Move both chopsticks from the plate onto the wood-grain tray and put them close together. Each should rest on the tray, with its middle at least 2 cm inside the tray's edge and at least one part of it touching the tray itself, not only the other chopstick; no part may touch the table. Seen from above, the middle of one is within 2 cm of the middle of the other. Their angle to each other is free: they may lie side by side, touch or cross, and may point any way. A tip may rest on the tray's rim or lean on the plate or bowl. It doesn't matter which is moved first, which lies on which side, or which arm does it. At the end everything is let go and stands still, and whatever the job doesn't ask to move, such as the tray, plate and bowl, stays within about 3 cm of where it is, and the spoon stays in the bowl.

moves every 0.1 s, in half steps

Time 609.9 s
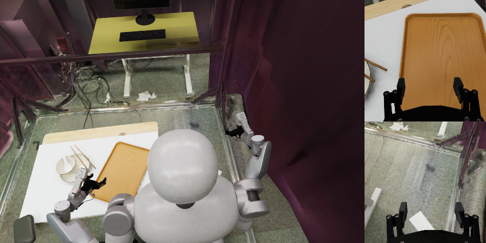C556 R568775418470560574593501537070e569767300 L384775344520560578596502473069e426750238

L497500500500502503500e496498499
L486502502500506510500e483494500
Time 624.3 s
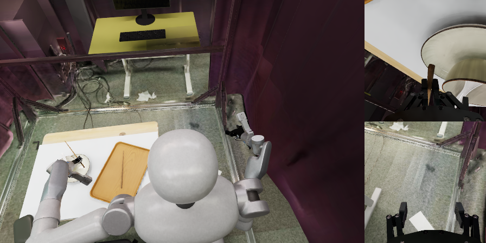C556 R568775418470560574593501537070e569767300 L344789372489583555433534434006e375711264

L501494498
L502502497
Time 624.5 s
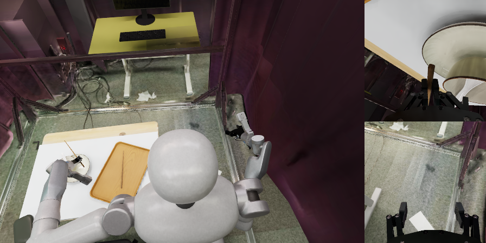C556 R568775418470560574593501537070e569767300 L344788372489583555433534434006e375712264

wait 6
L517502493499504502494
L536504487498508503494
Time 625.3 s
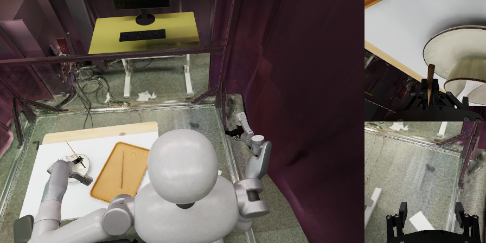C556 R568775418470560574593501537070e569767300 L347788371489583554431533436006e376712262

L559512478498518506494
L576518473496528509494
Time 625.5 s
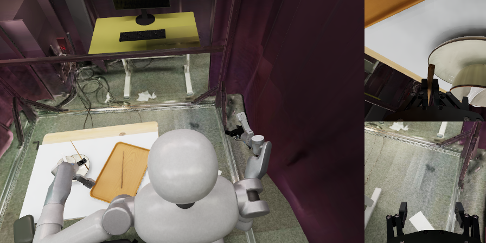C556 R568775418470560574593501537070e569767300 L353790369491583554425530441006e378714259

L577522471496530509494
L572522475496530509494
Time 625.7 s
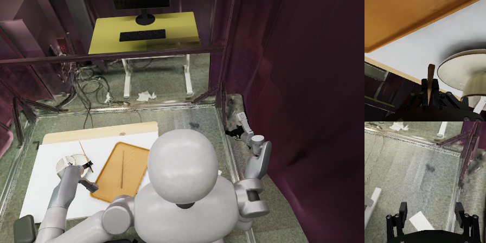C556 R568775418470560574593501537070e569767300 L361792366494584554418526450006e379715256

L567524474494528508494
L565522475496530509494
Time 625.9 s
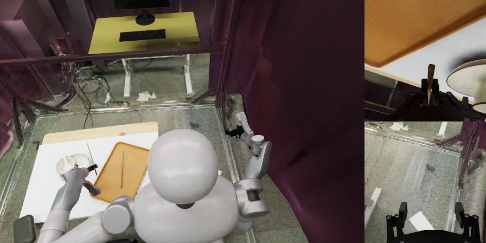C556 R568775418470560574593501537070e569767300 L368794364496585553412522459006e380714254

L565522475496530509494
L565524475494528508494
